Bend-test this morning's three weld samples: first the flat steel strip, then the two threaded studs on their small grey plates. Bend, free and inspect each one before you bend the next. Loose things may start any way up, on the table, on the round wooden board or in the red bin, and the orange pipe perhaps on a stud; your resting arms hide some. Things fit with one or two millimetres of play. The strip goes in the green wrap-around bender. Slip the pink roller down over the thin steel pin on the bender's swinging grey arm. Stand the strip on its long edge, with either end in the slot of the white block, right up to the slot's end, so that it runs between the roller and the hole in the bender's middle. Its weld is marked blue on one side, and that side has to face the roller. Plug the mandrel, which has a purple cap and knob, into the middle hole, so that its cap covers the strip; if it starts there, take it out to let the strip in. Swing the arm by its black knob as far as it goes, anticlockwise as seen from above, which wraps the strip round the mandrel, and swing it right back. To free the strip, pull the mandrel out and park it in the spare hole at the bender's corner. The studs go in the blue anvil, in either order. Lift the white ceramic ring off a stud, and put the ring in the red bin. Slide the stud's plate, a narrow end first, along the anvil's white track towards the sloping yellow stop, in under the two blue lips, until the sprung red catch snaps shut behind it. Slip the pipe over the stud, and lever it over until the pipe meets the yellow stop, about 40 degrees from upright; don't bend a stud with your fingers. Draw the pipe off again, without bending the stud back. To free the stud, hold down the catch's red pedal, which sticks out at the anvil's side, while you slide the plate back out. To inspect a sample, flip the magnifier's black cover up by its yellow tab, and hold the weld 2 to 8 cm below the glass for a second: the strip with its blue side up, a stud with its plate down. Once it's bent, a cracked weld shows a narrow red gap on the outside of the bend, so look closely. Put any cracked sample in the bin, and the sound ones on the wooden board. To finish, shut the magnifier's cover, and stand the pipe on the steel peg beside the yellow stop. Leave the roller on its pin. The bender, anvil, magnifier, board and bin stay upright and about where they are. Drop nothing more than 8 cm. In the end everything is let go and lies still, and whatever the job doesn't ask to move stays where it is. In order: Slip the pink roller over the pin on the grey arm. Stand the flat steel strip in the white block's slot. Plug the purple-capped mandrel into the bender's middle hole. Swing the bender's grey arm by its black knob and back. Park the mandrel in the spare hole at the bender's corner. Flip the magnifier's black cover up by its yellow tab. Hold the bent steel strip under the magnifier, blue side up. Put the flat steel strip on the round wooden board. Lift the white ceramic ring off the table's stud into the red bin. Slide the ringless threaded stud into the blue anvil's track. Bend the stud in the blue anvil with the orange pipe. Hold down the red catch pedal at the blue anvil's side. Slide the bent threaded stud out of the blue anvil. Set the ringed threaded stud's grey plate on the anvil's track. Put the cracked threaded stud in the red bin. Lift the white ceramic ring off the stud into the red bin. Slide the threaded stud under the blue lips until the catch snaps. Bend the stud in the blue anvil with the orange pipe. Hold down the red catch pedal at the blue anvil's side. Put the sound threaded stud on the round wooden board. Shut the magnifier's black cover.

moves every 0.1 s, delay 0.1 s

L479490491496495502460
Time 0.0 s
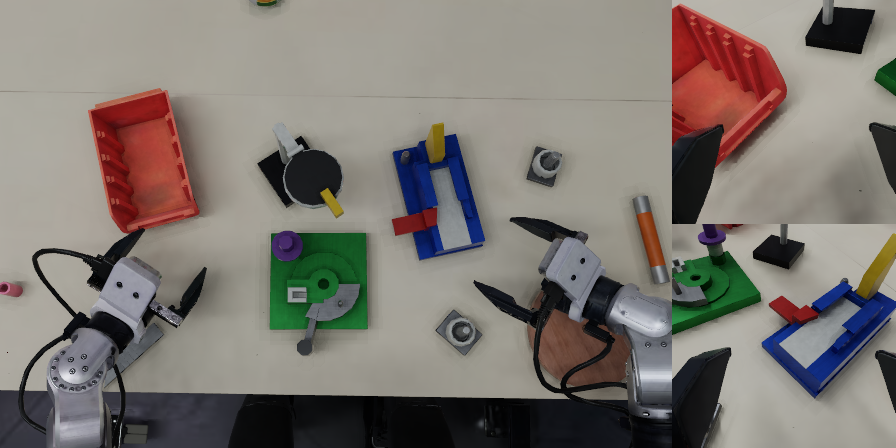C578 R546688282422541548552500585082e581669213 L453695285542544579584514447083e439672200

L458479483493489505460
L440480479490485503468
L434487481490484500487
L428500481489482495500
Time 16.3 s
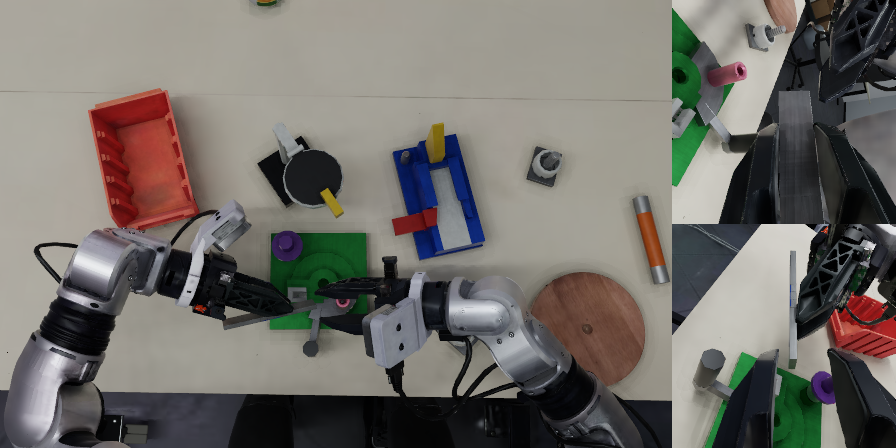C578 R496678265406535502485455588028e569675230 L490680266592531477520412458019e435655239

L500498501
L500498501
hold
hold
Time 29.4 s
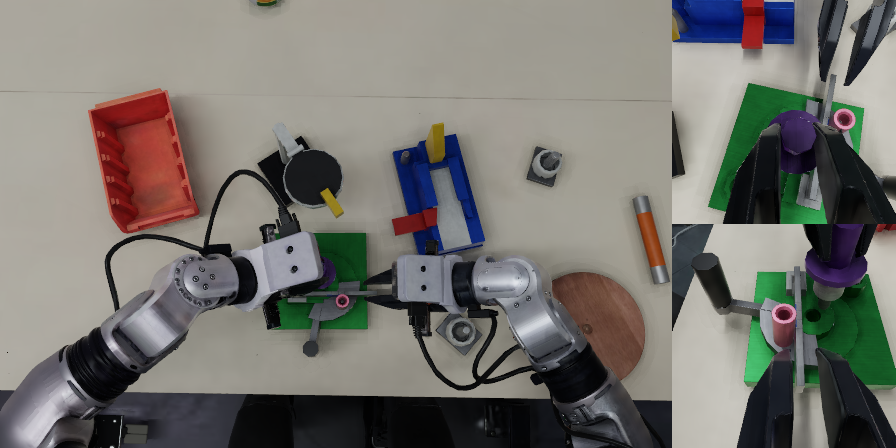C578 R510696271415552499500501600014e571673230 L499690276572567516522499403017e434656236

L502501497
L501501498
hold
hold
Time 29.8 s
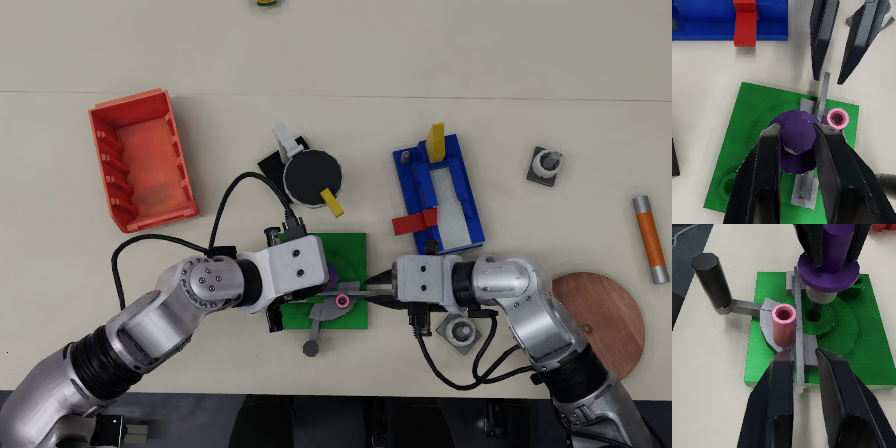C578 R510696271415552499500501600014e571673230 L499690275571569515522499402017e434656237

L501502498500501499490
L501505498500501498490
L501507498
L500508501
L500508501
L500509500
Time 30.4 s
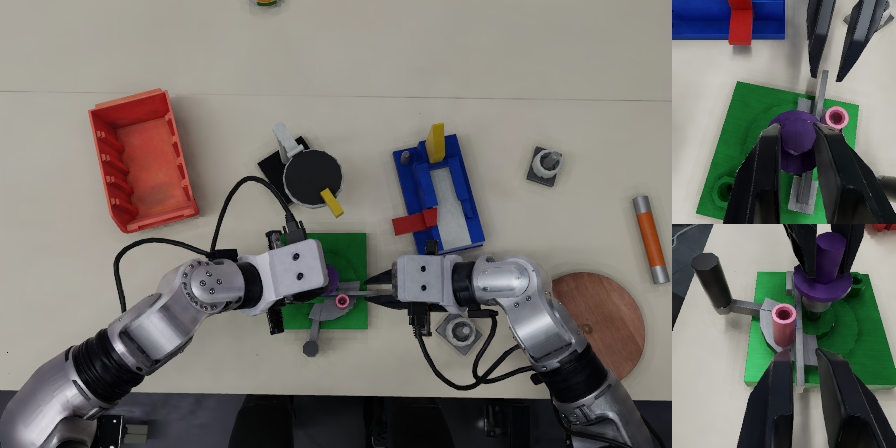C578 R510696271415552499500501600014e571673230 L500692275572567515521499402017e434657236

L500508500
L500507500
L500508500
L500507500
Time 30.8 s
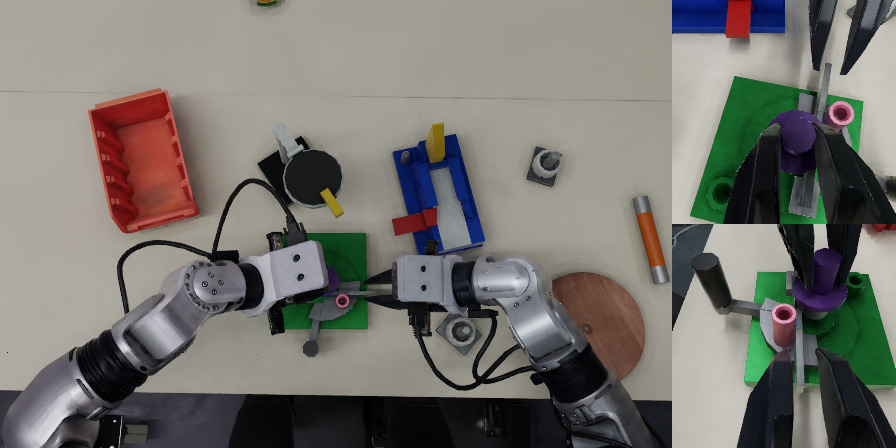C578 R510696271415552499500501600014e571673230 L499695275572568515521498402017e434658236

L500505500
L500502500
hold
hold
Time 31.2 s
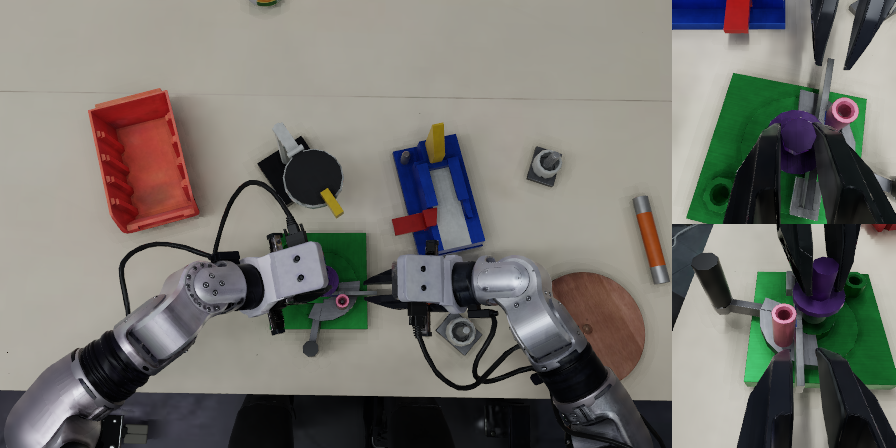C578 R510696271415552499500501600014e571673230 L499696275572568515521499402017e434658235

R491484485502499501500 L500501500500500500514
R482468470505497502500 L500501500500500500514
R474469459504499503526 L492488497500500500510
R473480458501502504526 L484476495
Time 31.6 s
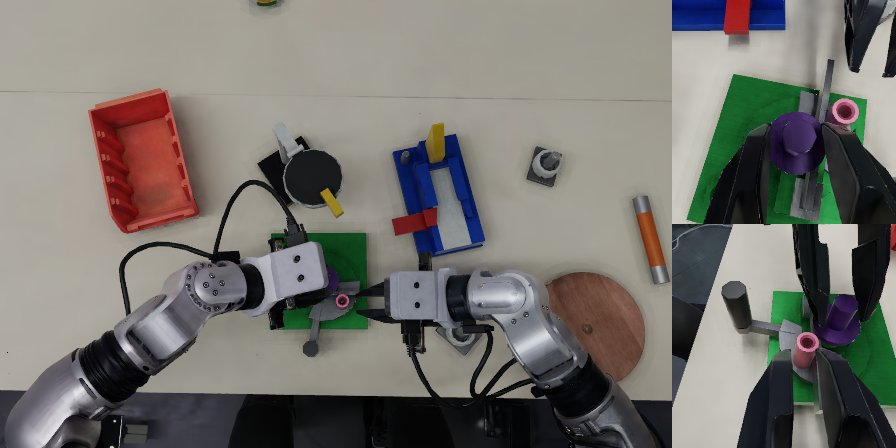C578 R505689263414550500498497600025e571674228 L499696275572568515521499402029e434657235

R478502468497504502515 L488478495
R482517478495503500500 L497487497
R489520489496502498500 L501496498
R493517494497501498500 L500498499
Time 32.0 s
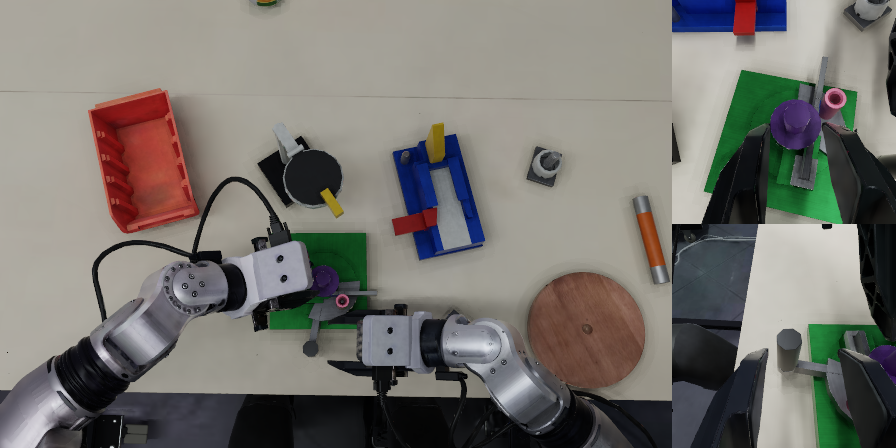C578 R498691255413549501503502600039e569677224 L496690274572568515521499402029e432654233

R497509497
R497505497
R498502497
R498502497
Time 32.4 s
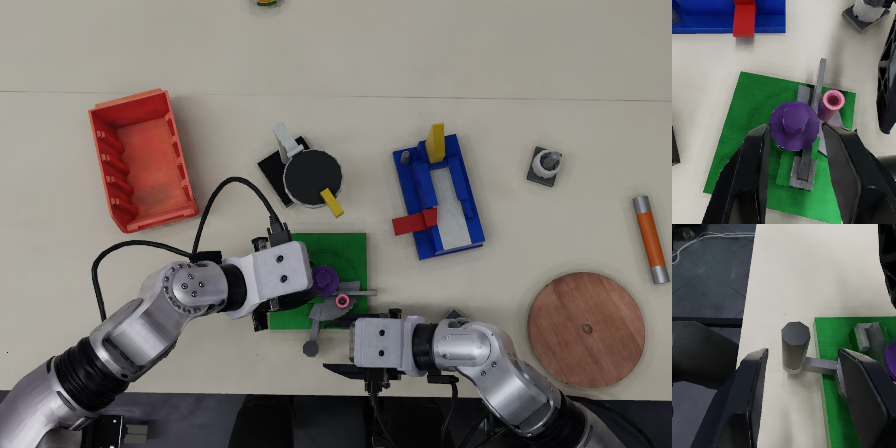C578 R497693254413550501503503600039e569678223 L496690274572567515521499402029e432654233

R498501497
R498501497
R499501498
hold
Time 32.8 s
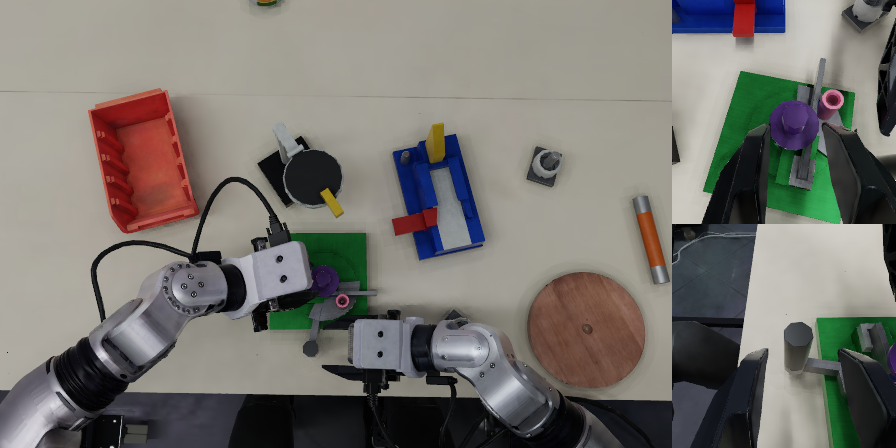C578 R497693254413550501503503600039e569678223 L496690274572567515521499402029e431654233

hold
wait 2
R493507500
R486514500500500501500
R484517501
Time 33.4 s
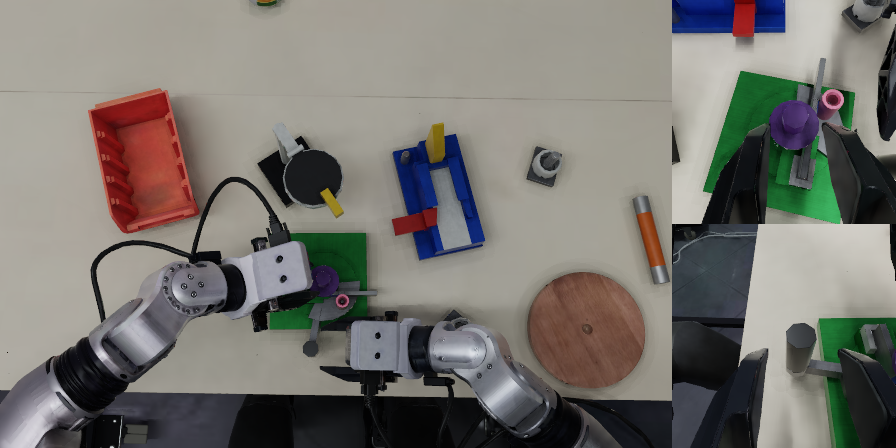C578 R495695254413549501503503600039e567679223 L496690274572568515521499402029e431654233

R485517501
R490512500
R493507500
R497503500500500500468
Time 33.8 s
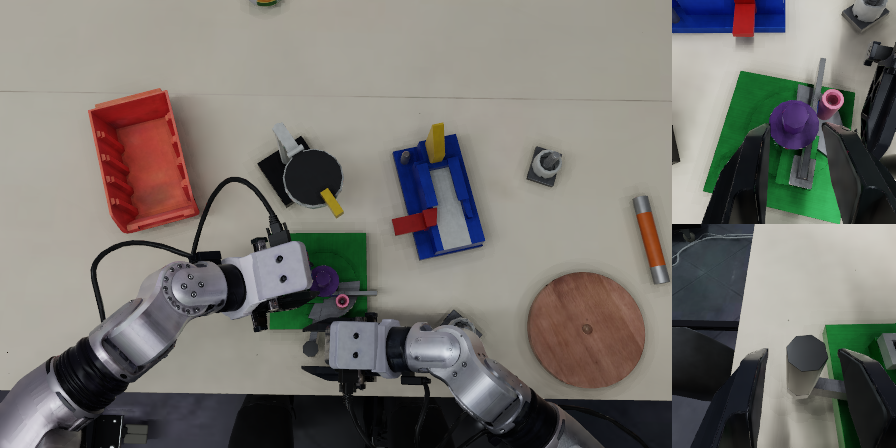C578 R491700254413549501503503600039e564680223 L496690274572568515521499402029e431654233

R499501501500500500468
R500500501500500500481
R500500501500500500490
R500500501500500500490
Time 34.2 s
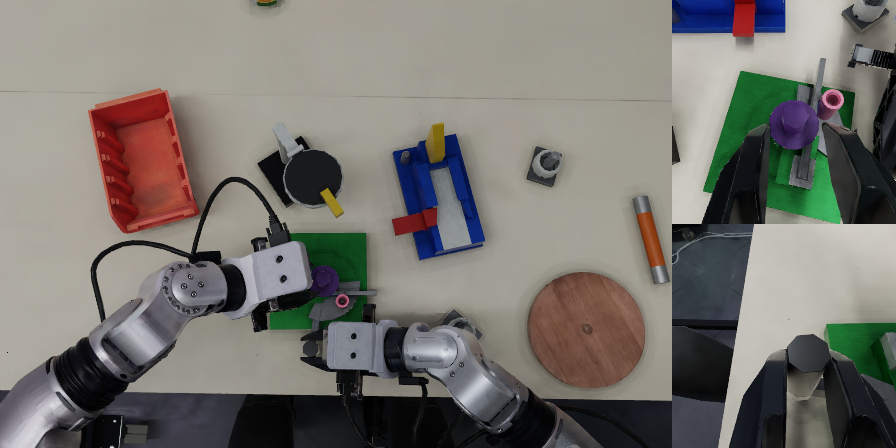C578 R491700254413549501503503600018e565680223 L496690274572568515521499402029e431654233

R500500501500500500490
R509500500
R519500498
R525499500
R526499503
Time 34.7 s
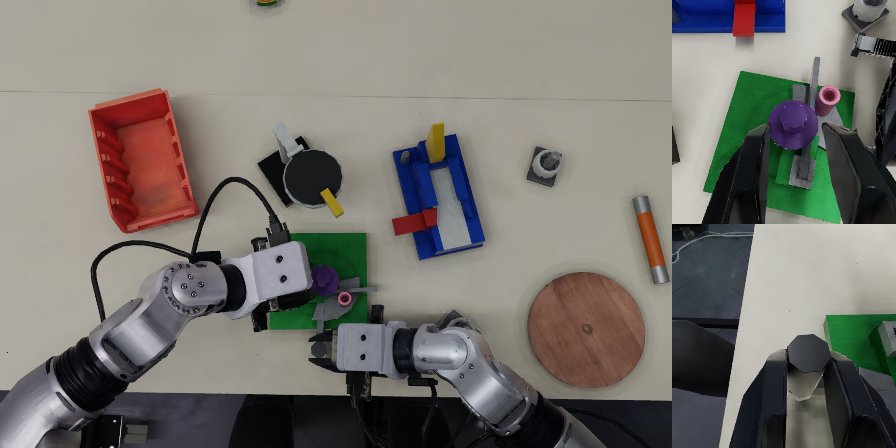C578 R495700254413549501503503600018e567679221 L496690274572568515521499402029e431654233

R526499507
R526499509
R525499513
R524499515
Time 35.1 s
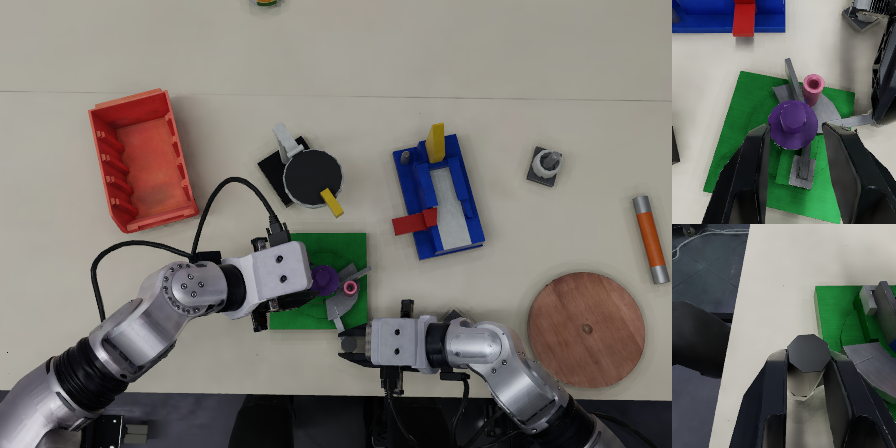C578 R504700256413549501503502600018e572677219 L496690274572568515521499402029e431654233

R522499518
R521499521
R518499524
R517499526
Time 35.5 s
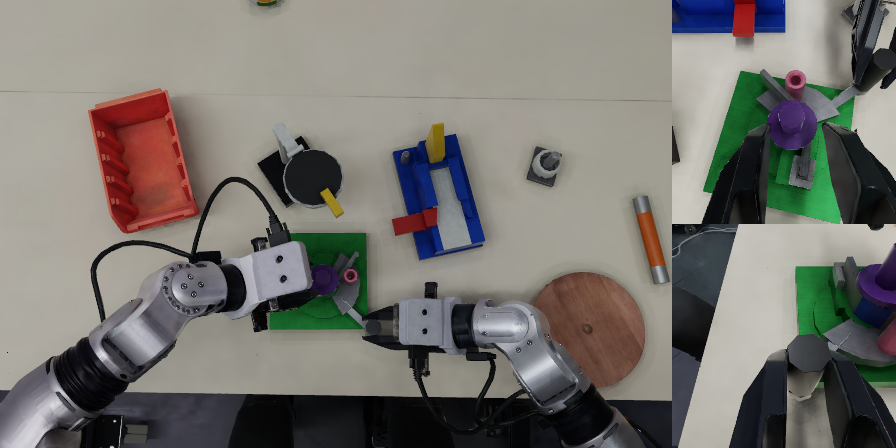C578 R510700262413549499501503600018e574675222 L496690274572568515521499402029e431654233

R513500528
R511500530
R507500531500503500490
R504500530
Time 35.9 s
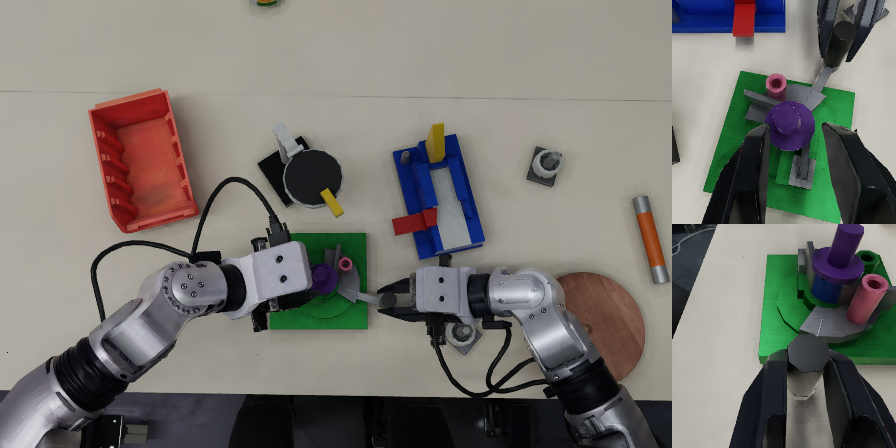C578 R514700271413549499501503600018e573673228 L496690274572568515521499402029e431654233

R500500529
R497500528
R494500523
R493500518
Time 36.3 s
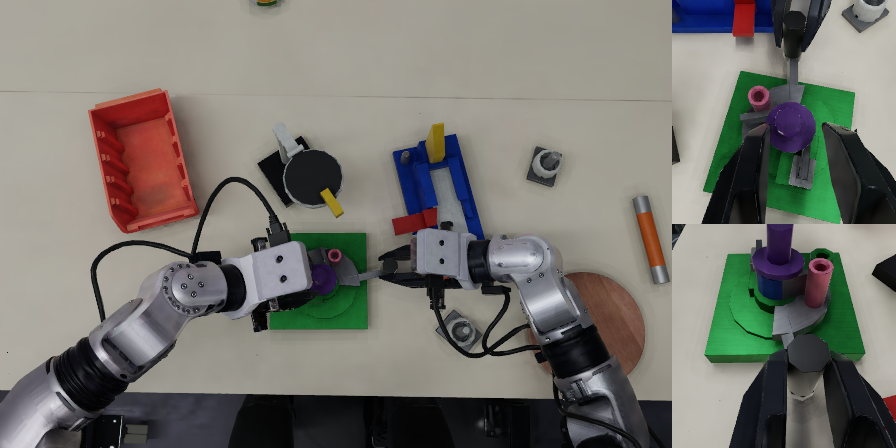C578 R514700280413549501503503600018e569672235 L496690274572568515521499402029e431654233

R494500512
R495500508
R497500504
R498500504
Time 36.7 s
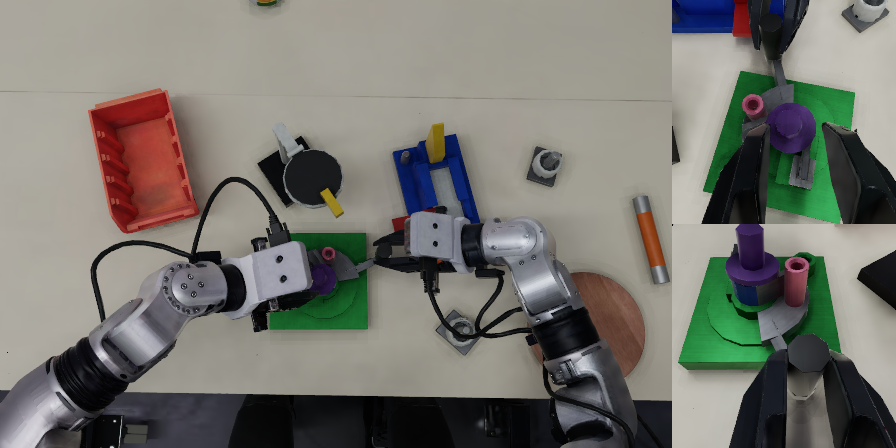C578 R513700283413549500501503600018e567672238 L496690274572568515521499402029e431654233

R502500497
R507500490
R507500478
R507500470
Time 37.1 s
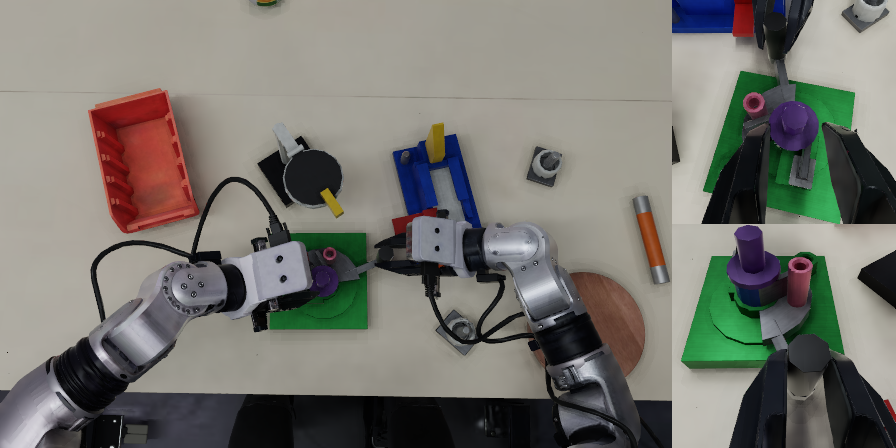C578 R514700280413549502503502600018e569672234 L496690274572568515521499402029e431654233

R503499467
R499499466
R493499466
R488499467
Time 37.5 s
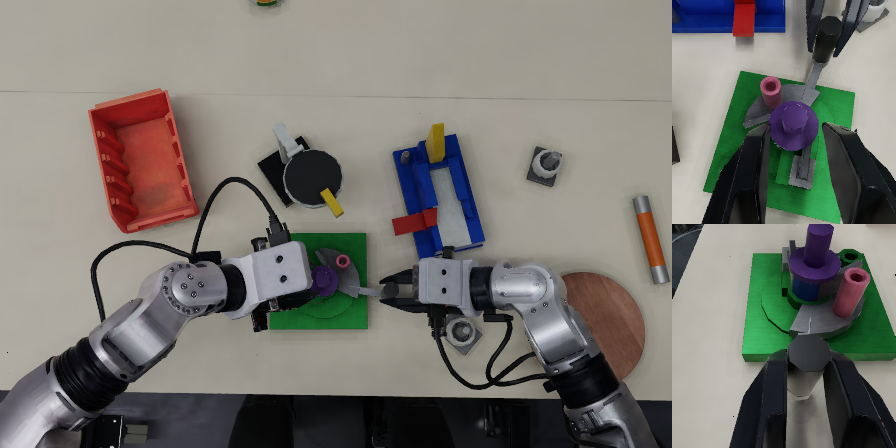C578 R514700268413549502503502600018e573674225 L496690274572568515521499402029e431654233

R483499470
R479499472
R475499476
R473499479
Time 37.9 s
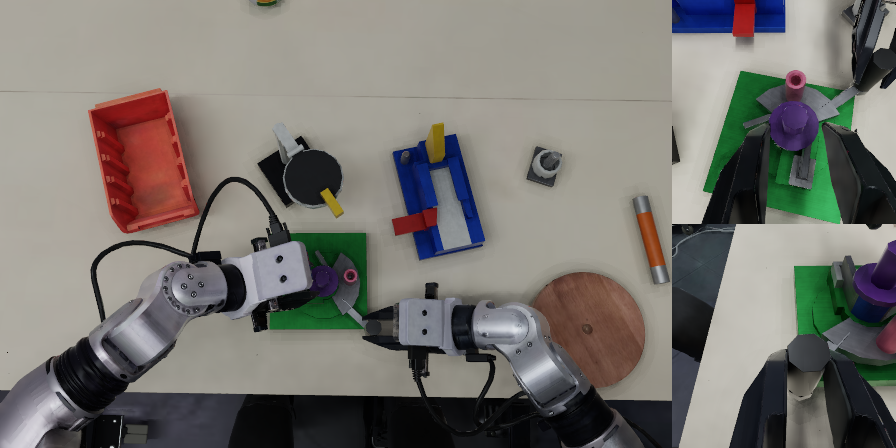C578 R507700258413549501503503600018e573676220 L496690274572568515521499402029e431654233

R470500484
R471500489
R479500493
R483500498
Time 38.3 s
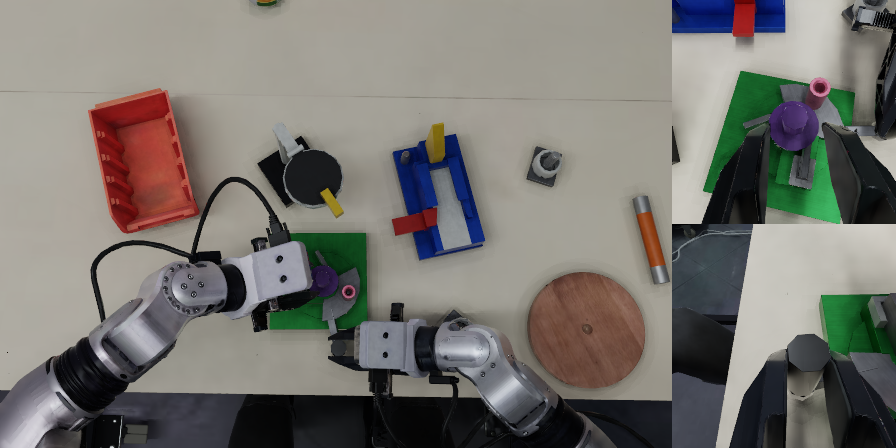C578 R497700254413549501503503600018e569679220 L496690274572568515521499402029e431654233

R484499500
R485500501
R488500502
R490500502
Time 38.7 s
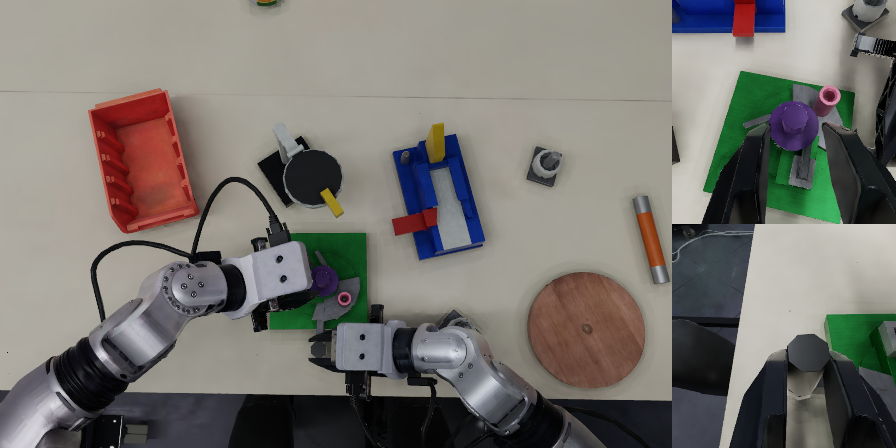C578 R492700254413550501502503600018e565680222 L496690274572568515521499402029e431654233

R493500502
R494500502
R493500502
R492500503
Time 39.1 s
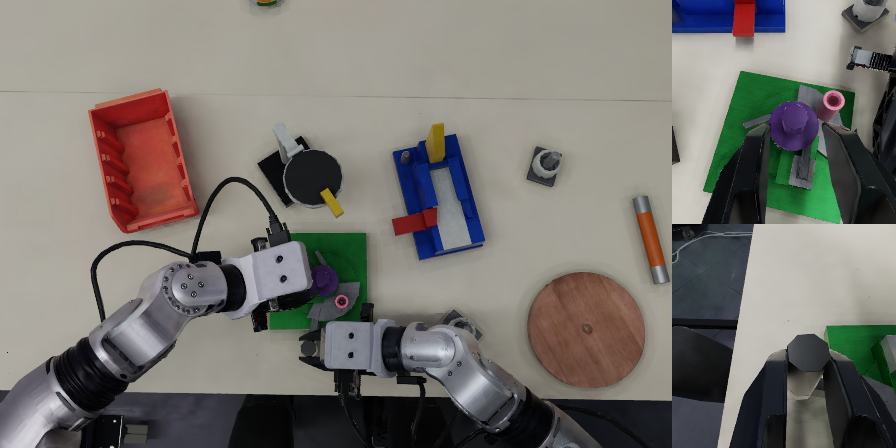C578 R489700254413549501503503600018e563681224 L496690274572568515521499402029e431654233

R494500502
R497500502
hold
hold
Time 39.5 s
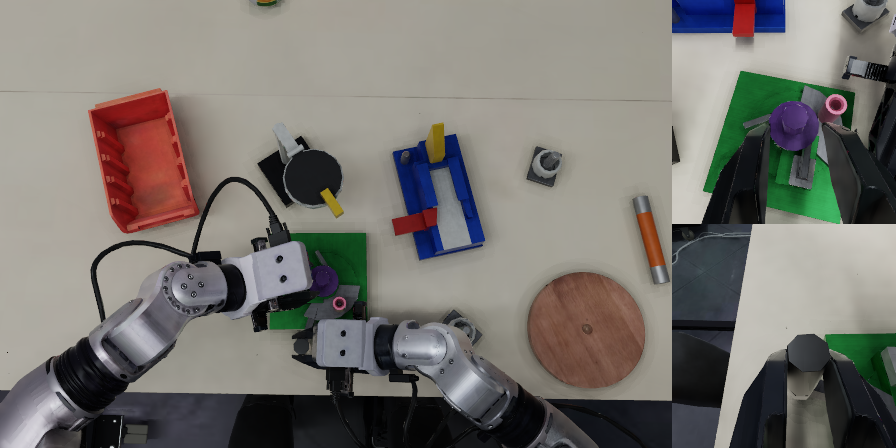C578 R488700254413549501503503600018e562681225 L496690274572568515521499402029e431654233

hold
hold
R500500500500500500514
R500500500500500500514
R500499500500500500510
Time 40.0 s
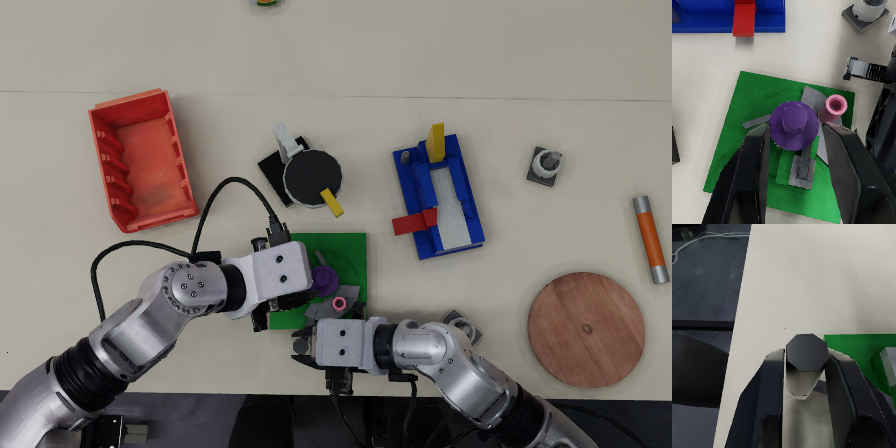C578 R488700255413549501503503600029e562681225 L496690274572568515521499402029e431654233

hold
hold
hold
hold
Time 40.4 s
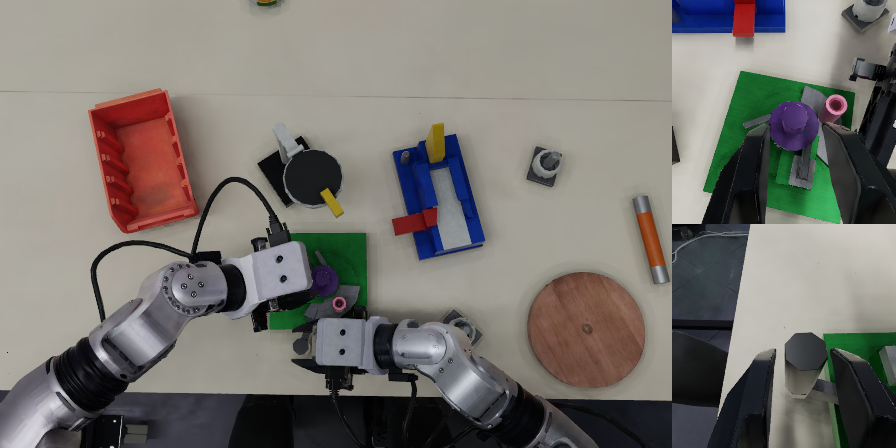C578 R488700255413550501503503600030e563681224 L496690274572568515521499402029e431654233

R513492500
R526485500
R536475502500508504500
R539468506499515508500
R535473520500519509500 L503507501500500500509
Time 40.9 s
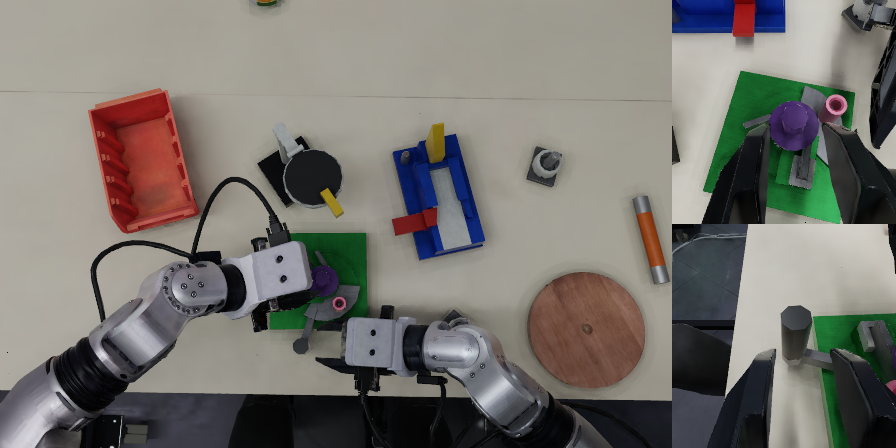C578 R499694255412547508512504599030e568679220 L496690274572568515521499402029e432655233

R531481533502519507500 L506514502499500501509
R524493534502515505500 L509518502499500501505
R520501530501512503500 L509517503
R513505520500507502500 L506512503
